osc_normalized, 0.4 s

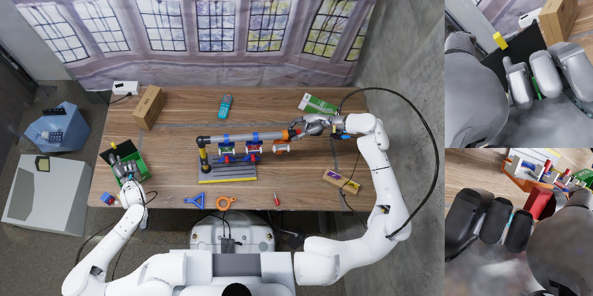R 513 -240 333, -41 69 -60, -83 -2 55, 55, tips -60 -126 240, -57 -194 240, -21 -141 139, -5 -146 136, 10 -155 126. L 468 515 249, 90 39 20, 27 -13 -95, 49, tips -50 135 230, -51 195 230, -19 148 133, 3 148 132, 18 157 122. Camera -38 34 1387, 43 1 -90, -1 -100 -2

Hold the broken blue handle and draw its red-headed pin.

[0.102, -0.178, 0.154, 0.003, 0.001, 0.002, -0.22, 0.000, 0.000, 0.000, 0.000, 0.000, 0.000, 0.000, 0.000, 0.000, 0.000, 0.000, 0.000, 0.000, 0.000, 0.000, 0.000, 0.000, 0.000, 0.000, 0.000, 0.000, 0.01, 0.000, 0.000, 0.000, 0.000, 0.000, 0.000, 0.000, 0.000, 0.000, 0.000, 0.000, 0.000, 0.000, 0.000, 0.000]
